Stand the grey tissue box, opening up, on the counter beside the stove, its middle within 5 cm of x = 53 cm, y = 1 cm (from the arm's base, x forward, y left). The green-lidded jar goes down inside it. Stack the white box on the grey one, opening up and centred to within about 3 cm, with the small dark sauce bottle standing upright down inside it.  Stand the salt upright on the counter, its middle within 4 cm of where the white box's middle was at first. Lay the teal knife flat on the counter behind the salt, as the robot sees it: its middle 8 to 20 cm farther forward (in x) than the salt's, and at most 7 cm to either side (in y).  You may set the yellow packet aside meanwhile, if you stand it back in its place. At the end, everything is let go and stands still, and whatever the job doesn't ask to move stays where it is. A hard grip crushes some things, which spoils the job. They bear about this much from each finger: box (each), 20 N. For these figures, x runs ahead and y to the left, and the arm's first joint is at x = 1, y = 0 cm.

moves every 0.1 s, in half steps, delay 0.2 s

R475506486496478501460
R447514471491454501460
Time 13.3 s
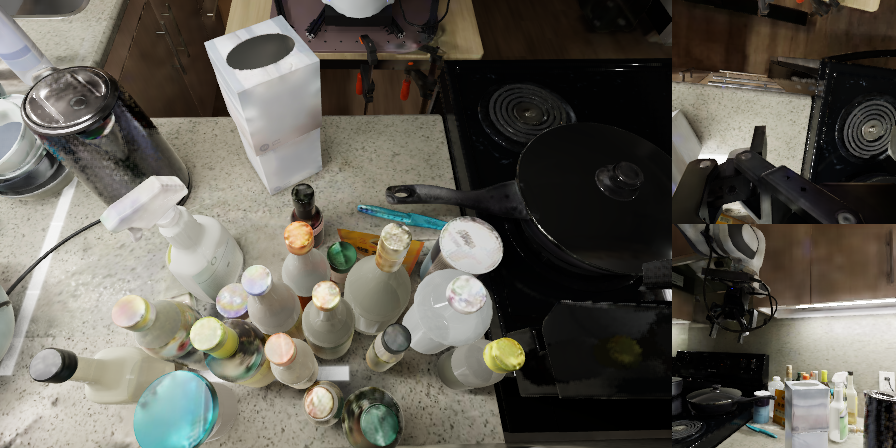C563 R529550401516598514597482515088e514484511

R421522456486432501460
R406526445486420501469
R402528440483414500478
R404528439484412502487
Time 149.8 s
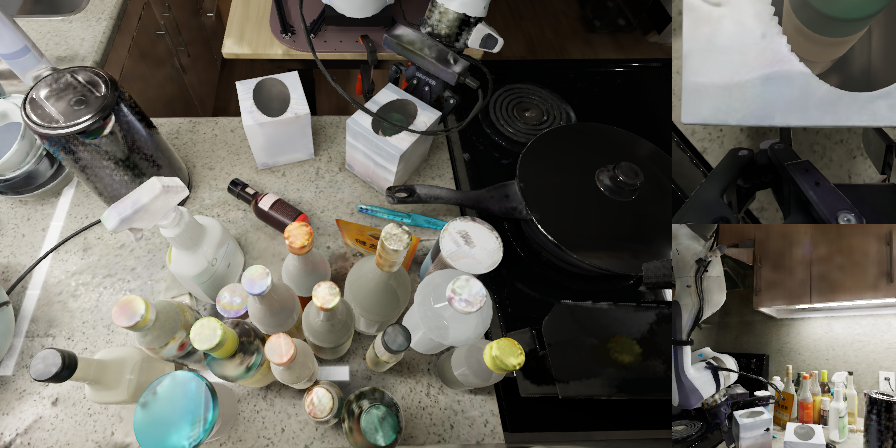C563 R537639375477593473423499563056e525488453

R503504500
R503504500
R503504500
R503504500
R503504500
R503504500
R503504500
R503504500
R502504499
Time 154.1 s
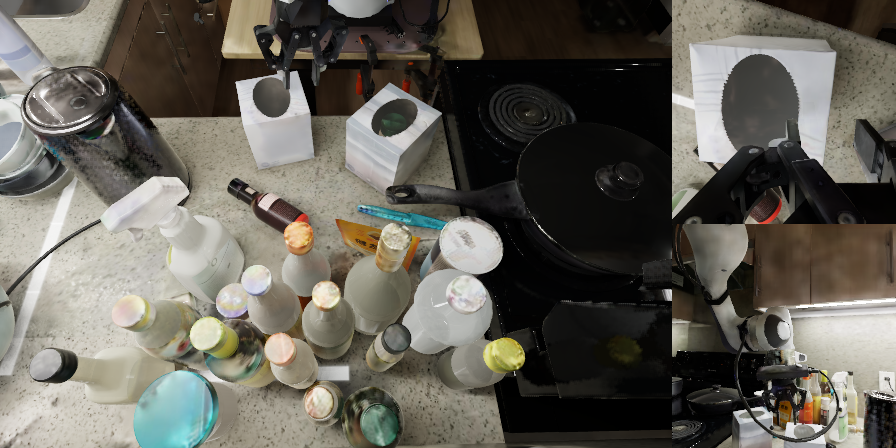C563 R488611374489599496595511529046e513481475

R494498502501508502500
R494498502
R494500505
R494500505
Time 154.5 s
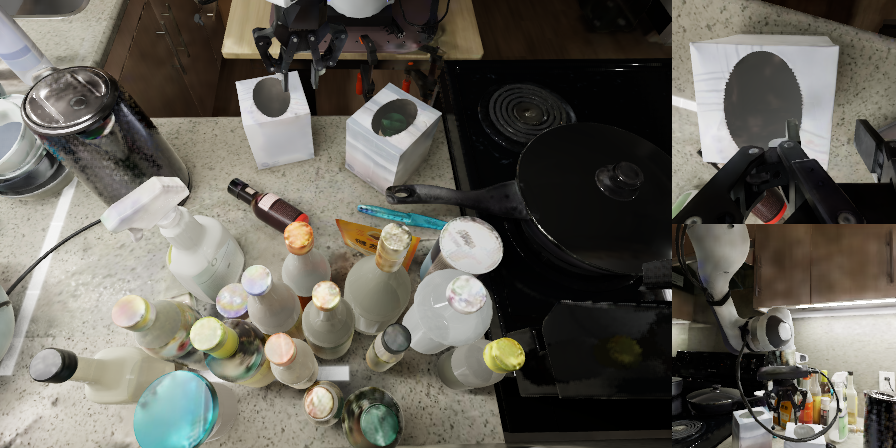C563 R488610373489599496596512526046e513481474

R494500505
R495500504
R495500504
hold
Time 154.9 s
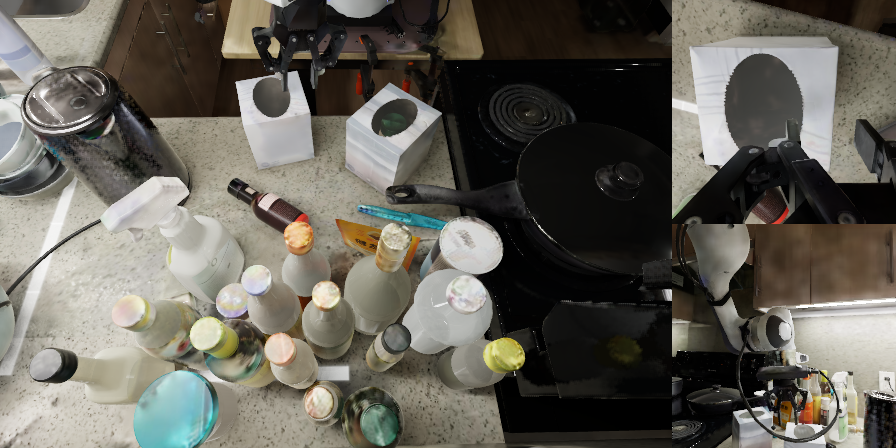C563 R488610374489599497596511525046e513481474

hold
hold
hold
hold
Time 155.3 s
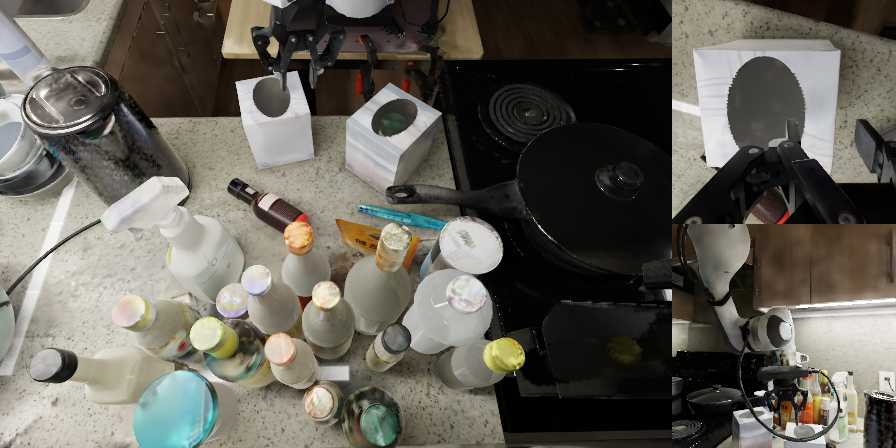C563 R487611374488599497596512525046e513482473

R500506500
R498510501
R497516502
R497520502
R496520501
R496522498
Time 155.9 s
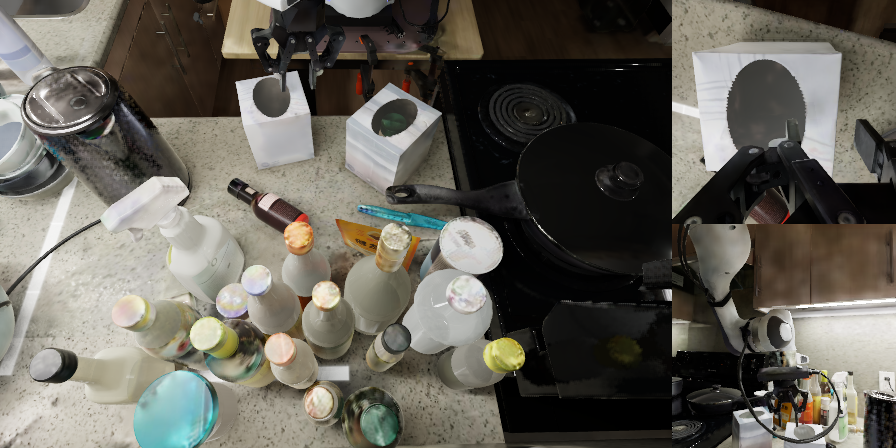C563 R487612375488599499596512525046e513482472

R496522495
R498524494
R499524496
R499520496494498499500
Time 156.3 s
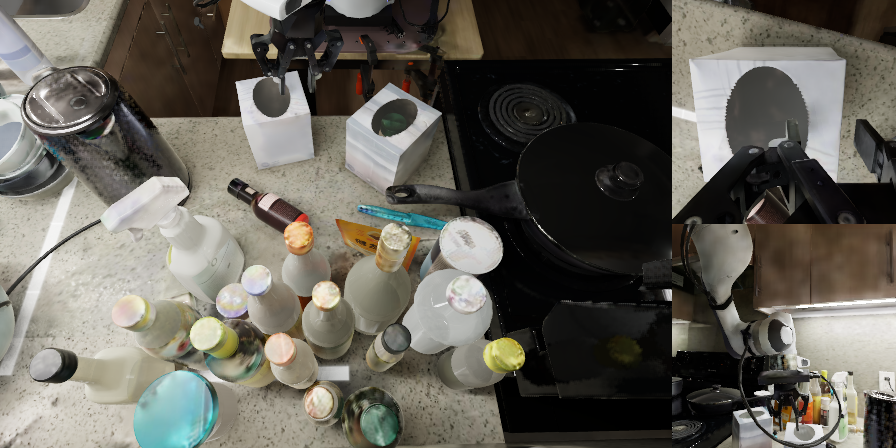C563 R486615375488599500596512525046e513482470

R499520496494498499500
R500520497494498499500
R500522497494498499500
R500524497
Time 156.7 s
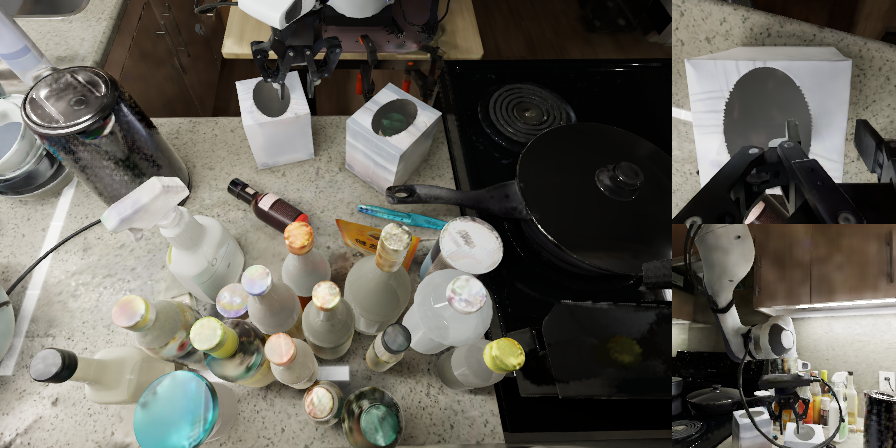C563 R486617375488599499596512525046e513483468

R502520499
R503514500
R503508500
R503504500494498499500
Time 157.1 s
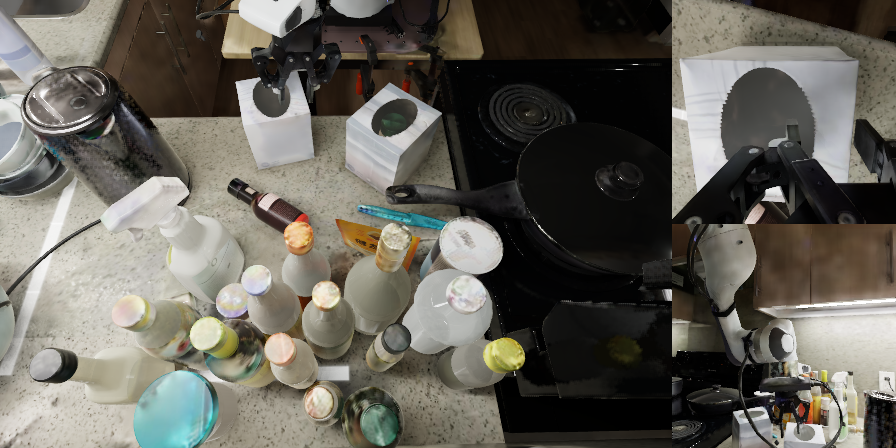C563 R485619374488599499596512525046e513483466

R503504500494498499500
R503504500494498499500
R504504502
R502502503
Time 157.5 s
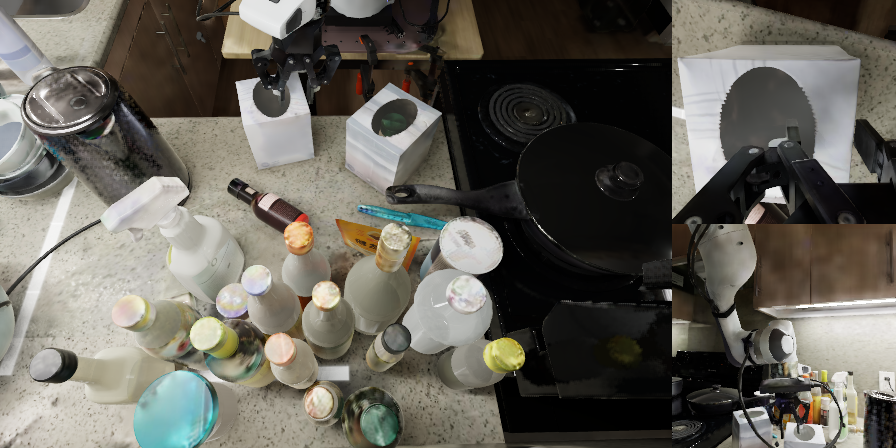C563 R485620374488599498596512525046e513483466

hold
hold
R501496502
R501496502
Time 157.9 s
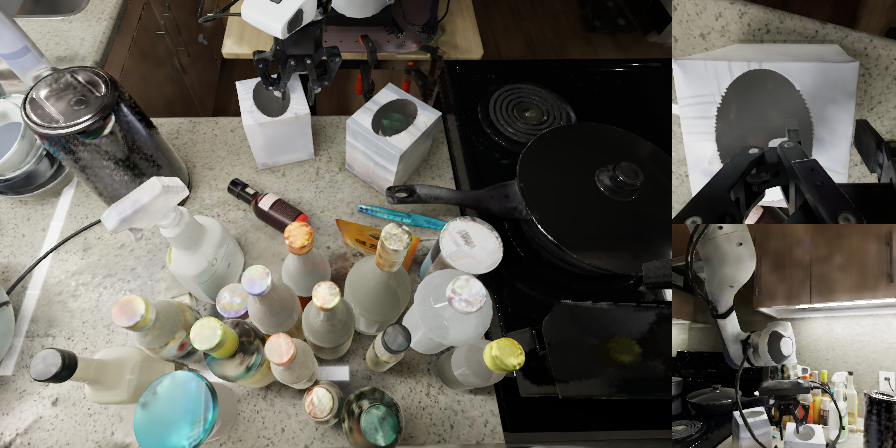C563 R486621374488599497596513525046e513483466

R501496502
R501496502
R501496502
hold
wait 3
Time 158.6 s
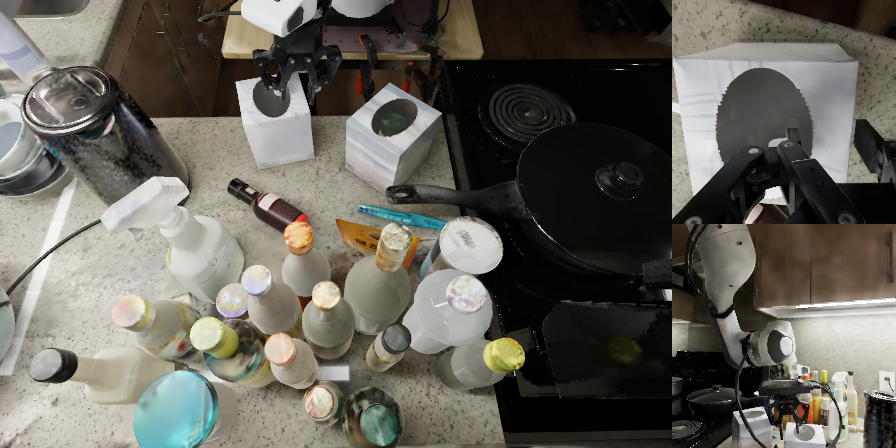C563 R486620374488599497596513526046e513483467

hold
hold
R500500500500500500481
R500500500500500500481
R500500500500500500483
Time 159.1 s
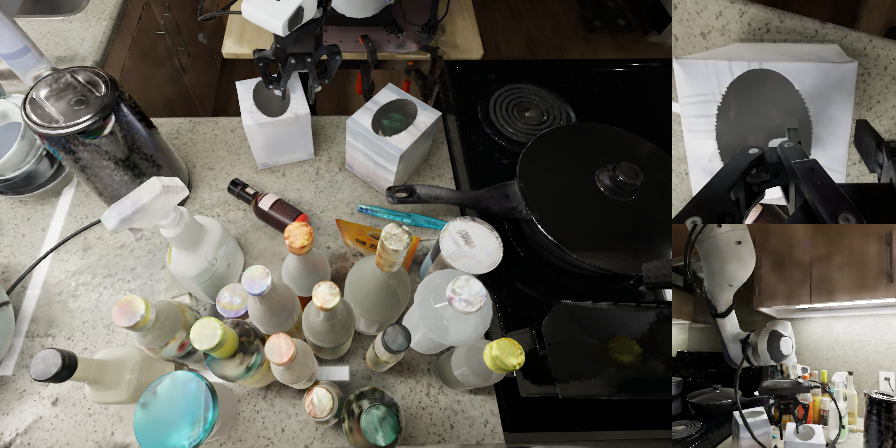C563 R486620374488599497596513526039e513483467

R500500500500500500492
hold
hold
hold
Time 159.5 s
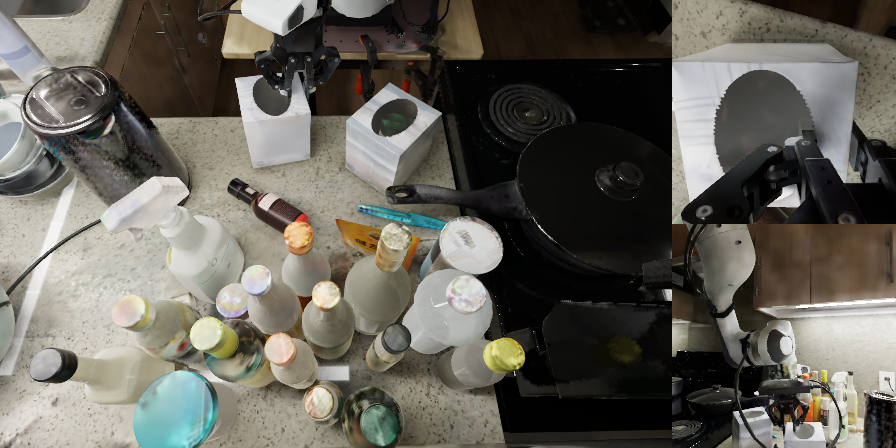C563 R486620374488599496596513526027e513483467

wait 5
R500494500
R500486500
R500474500503500493500
R500462500505500489500
R500456500503502490500
R501454494501502494500
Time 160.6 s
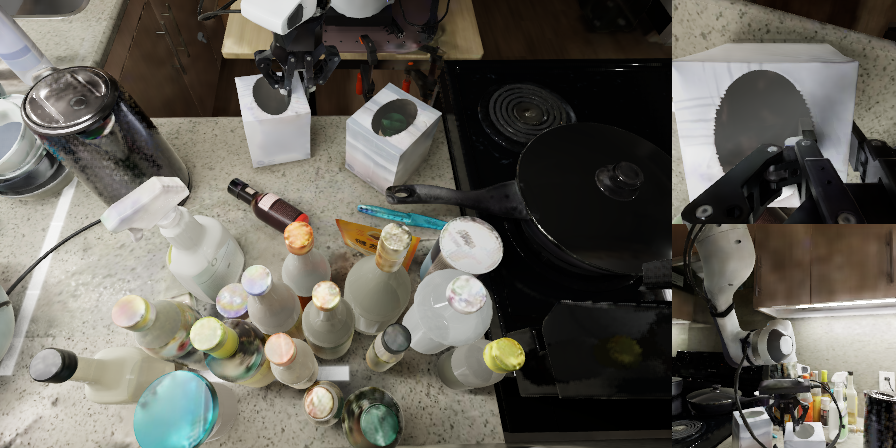C563 R486619375490599498596511526027e513483468

R503464493
R505476494
R504484492
R504490492
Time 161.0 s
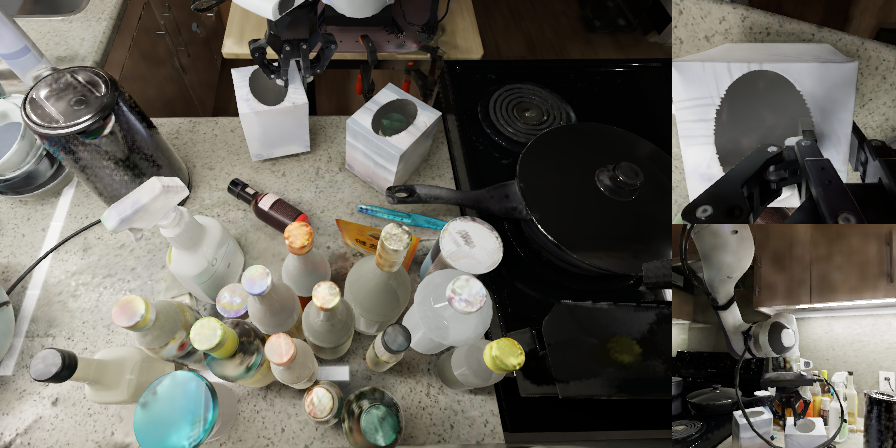C563 R485614375491600498596509526027e513482471

R504490492
R504492492
R504494492
R504496495
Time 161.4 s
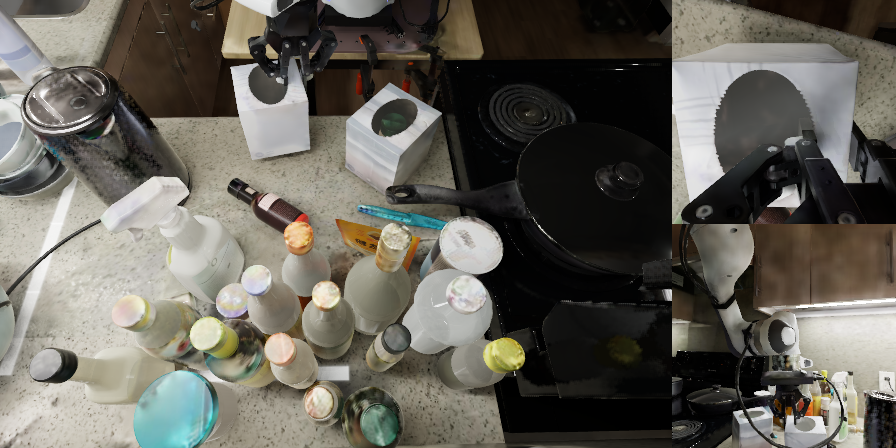C563 R485613375492600498596508525027e513482472

R505500496
R504502499
R504502499
hold
